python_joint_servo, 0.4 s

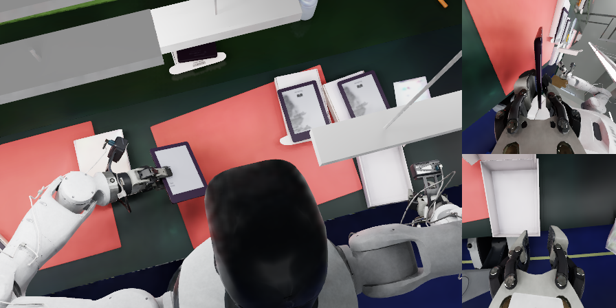R joints -73 31 -4 -127 4 7 -28, 134 -488 76, 54 -5 -84, -9 -100 -1, 39. L joints 17 -20 10 -105 -56 -3 -37, 334 141 152, 9 -84 -53, 19 -51 84, 9. Camera 41 49 1586, 20 -5 -98, -26 -97 0
right.servo_j([-1.271, 0.543, -0.072, -2.213, 0.072, 0.129, -0.484])
right.gripper.move(0.039)
left.servo_j([0.299, -0.355, 0.176, -1.836, -0.980, -0.053, -0.642])
left.gripper.move(0.009)

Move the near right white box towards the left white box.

right.servo_j([-1.274, 0.535, -0.077, -2.206, 0.072, 0.129, -0.487])
right.gripper.move(0.038)
left.servo_j([0.297, -0.354, 0.175, -1.830, -0.982, -0.052, -0.644])
left.gripper.move(0.000)
